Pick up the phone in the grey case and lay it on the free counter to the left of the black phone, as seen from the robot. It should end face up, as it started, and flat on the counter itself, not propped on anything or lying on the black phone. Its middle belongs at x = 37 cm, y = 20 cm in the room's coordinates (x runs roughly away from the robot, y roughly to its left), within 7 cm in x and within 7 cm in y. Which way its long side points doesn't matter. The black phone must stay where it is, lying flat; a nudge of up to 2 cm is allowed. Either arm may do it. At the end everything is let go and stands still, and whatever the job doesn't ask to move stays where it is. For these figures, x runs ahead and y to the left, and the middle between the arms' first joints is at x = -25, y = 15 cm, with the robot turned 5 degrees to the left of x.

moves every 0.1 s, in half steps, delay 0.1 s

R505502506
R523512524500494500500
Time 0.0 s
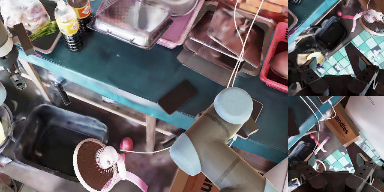C565 R547740322499600501545501411085 L407740377499600499546499411085

R552528550500486500500
R583550581500478500500
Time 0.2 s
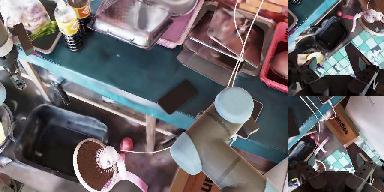C565 R548740323499600501545502411085 L407740377499600499546499411085

R614576613500468500500
R639608639499460498500
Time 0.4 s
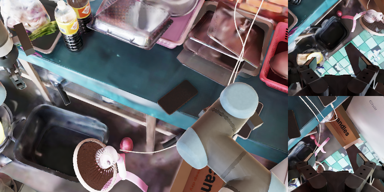C565 R552742328499600501549502413085 L407740377499600499546499411085

R656640655499454498500
R624618623499464498500
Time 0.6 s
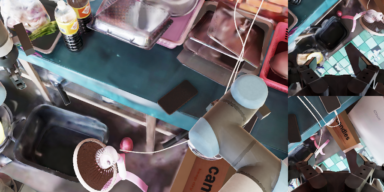C565 R560748336499600501556501417085 L407740377499600499546499411085

R626644627497462499500
R625668625498460501500
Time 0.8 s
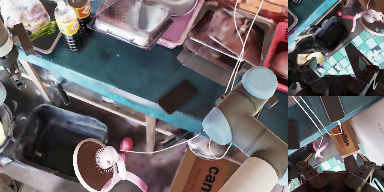C565 R569756344500600501563501422085 L407740377499600499546499411085

R630700630498454501500
R600666602498464501500
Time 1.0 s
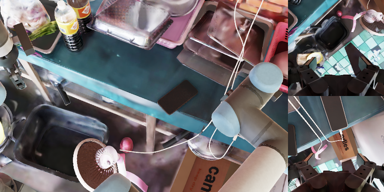C565 R577764352500600501568501427085 L407740377499600499546499411085

R595680596498462501500
R584684583499464498500
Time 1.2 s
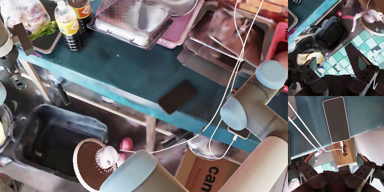C565 R584776359499600500575501434085 L407740377499600499546499411085

R576686576499466498500
R563674564499468498500
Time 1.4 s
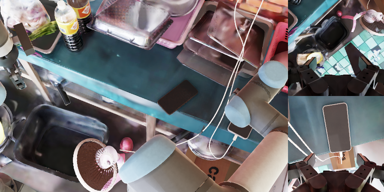C565 R589786364500600500579500439085 L407740377499600499546499411085

R546638547498476501500
R528596529498484501500
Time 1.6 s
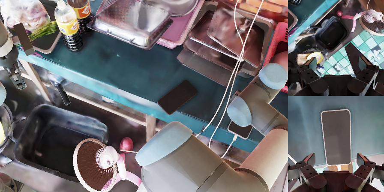C565 R594797368500600500583500445085 L407740377499600499546499411085

R514558515498490501500
R506532508
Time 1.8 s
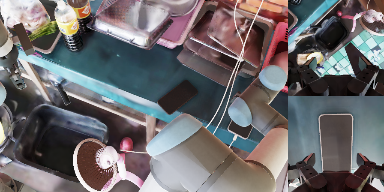C565 R596803371500600500585500448085 L407740377499600499546499411085

R502516504
R499510503
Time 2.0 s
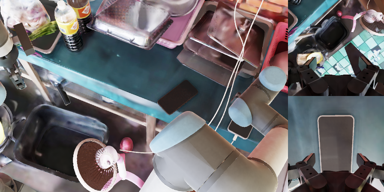C565 R597805371500600500586500449085 L407740377499600499546499411085

R498506501
R497504499
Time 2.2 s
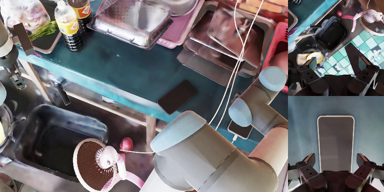C565 R597806371500600500586500449085 L407740377499600499546499411085

hold
hold
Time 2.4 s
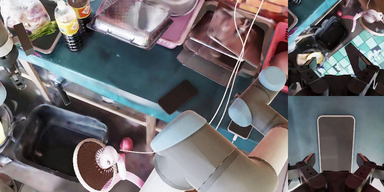C565 R597806371500600500586500449085 L407740377499600499546499411085

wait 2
R500506500
R501510502
R503514501
R503516501
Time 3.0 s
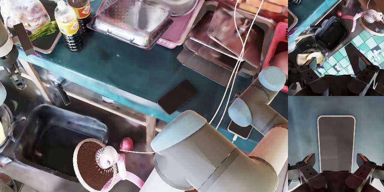C565 R597807371500600499586500450085 L407740377499600499546499411085

R504516503
R504514503
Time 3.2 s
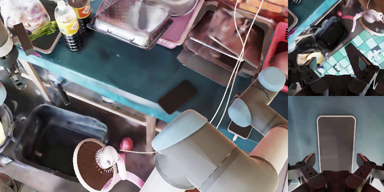C565 R597807372500600499586500450085 L407740377499600499546499411085

R503514501
R503510501
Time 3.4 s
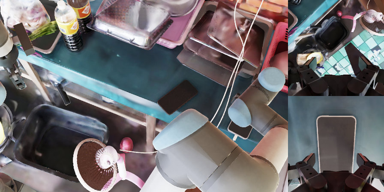C565 R597808372500600499586500450085 L407740377499600499546499411085

R503508501
R503508501
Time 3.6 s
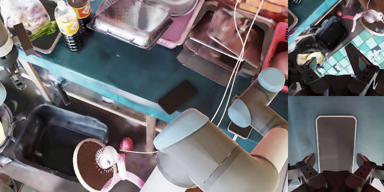C565 R597809372500600499586500450085 L407740377499600499546499411085

R500508500
R500508500
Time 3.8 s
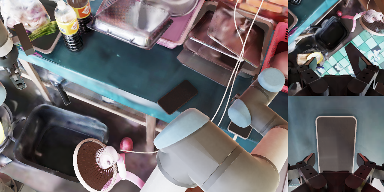C565 R597809372500600499586500450085 L407740377499600499546499411085

R500508500
R500510500
